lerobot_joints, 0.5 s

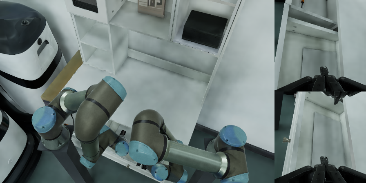R joints 178 -21 136 -228 -123 183, 25 -43 44, 56 30 -77, 83 -28 49, 0. L joints -26 -44 141 -162 -65 -17, 117 119 61, 56 17 -81, 82 -29 50, 0. Camera -522 -57 1482, 58 6 -81, 10 -99 0
{"right_j1.pos": 178.0, "right_j2.pos": -21.0, "right_j3.pos": 136.3, "right_j4.pos": -228.0, "right_j5.pos": -123.1, "right_j6.pos": 183.3, "right_grip.pos": 0, "left_j1.pos": -25.8, "left_j2.pos": -43.9, "left_j3.pos": 140.9, "left_j4.pos": -161.9, "left_j5.pos": -65.2, "left_j6.pos": -17.0, "left_grip.pos": 0}

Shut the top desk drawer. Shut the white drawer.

{"right_j1.pos": 190.4, "right_j2.pos": -28.1, "right_j3.pos": 128.8, "right_j4.pos": -201.3, "right_j5.pos": -127.1, "right_j6.pos": 200.0, "right_grip.pos": 0, "left_j1.pos": -25.8, "left_j2.pos": -43.9, "left_j3.pos": 140.9, "left_j4.pos": -161.9, "left_j5.pos": -65.3, "left_j6.pos": -17.0, "left_grip.pos": 0}
